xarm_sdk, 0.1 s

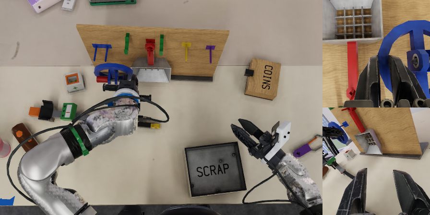R 279 -159 135, 72 69 -8, 57 -66 -49, 31. L 394 110 168, 81 -1 -59, 4 100 3, 12. Camera 72 33 959, 29 0 -96, 0 -100 0
right.set_servo_cartesian([278.9, -159.5, 135.0, -99.7, -60.0, -37.8])
right.set_gripper_position(324)
left.set_servo_cartesian([393.6, 109.9, 167.5, 177.1, 53.6, 175.4])
left.set_gripper_position(125)

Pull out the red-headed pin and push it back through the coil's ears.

right.set_servo_cartesian([279.0, -159.3, 135.0, -99.8, -60.0, -37.7])
right.set_gripper_position(337)
left.set_servo_cartesian([394.1, 143.8, 165.4, 176.3, 53.4, 174.5])
left.set_gripper_position(0)
